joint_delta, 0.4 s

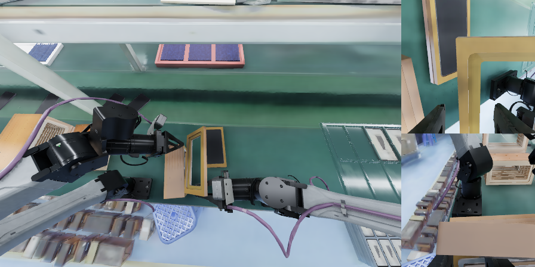R joints 80 67 13 45 -14 -2, 16 17 192, -9 98 -15, 100 9 -1, 22. L joints -40 51 37 -33 27 -58, 150 104 190, 17 -74 -65, 5 -65 76, 35. Camera 57 9 568, 35 4 -94, 5 -100 -2

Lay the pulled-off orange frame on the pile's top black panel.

R500502498500501500478 L501500496507494500501
